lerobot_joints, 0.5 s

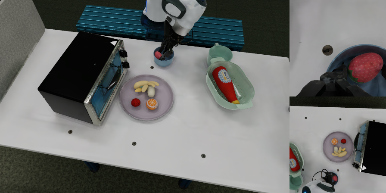R joints 20 12 -1 -164 -60 157 161, 255 37 31, -3 -41 -91, -99 -12 8, 52. Camera 1101 99 918, -54 -9 -84, -16 99 -1
{"j1.pos": 20.2, "j2.pos": 12.4, "j3.pos": -1.3, "j4.pos": -163.7, "j5.pos": -60.2, "j6.pos": 156.8, "j7.pos": 161.0, "grip.pos": 63}

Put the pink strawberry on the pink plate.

{"j1.pos": 24.0, "j2.pos": 13.0, "j3.pos": -5.5, "j4.pos": -164.2, "j5.pos": -59.8, "j6.pos": 159.8, "j7.pos": 160.8, "grip.pos": 0}
